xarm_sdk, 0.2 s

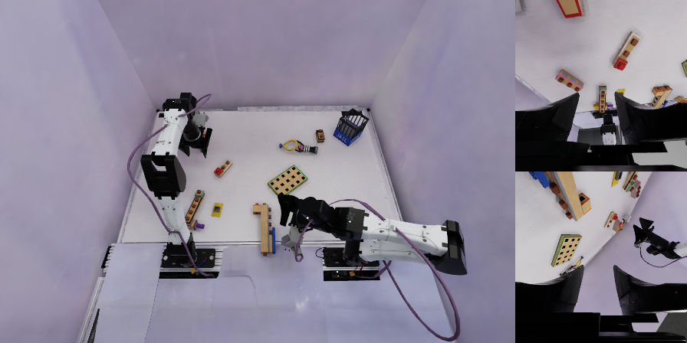R 159 -59 176, 45 65 -61, 0 68 73, 61. L 391 292 149, 10 -5 -99, -16 -99 3, 70. Camera -178 27 953, 51 1 -86, 0 -100 -2
right.set_servo_cartesian([159.4, -58.8, 176.0, 129.8, 17.5, 159.8])
right.set_gripper_position(635)
left.set_servo_cartesian([391.1, 292.5, 149.4, 178.1, -6.3, -9.2])
left.set_gripper_position(724)

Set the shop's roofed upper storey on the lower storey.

right.set_servo_cartesian([159.3, -59.0, 175.7, 129.8, 17.6, 159.7])
right.set_gripper_position(640)
left.set_servo_cartesian([429.5, 305.1, 144.9, 180.1, -9.4, -7.0])
left.set_gripper_position(728)
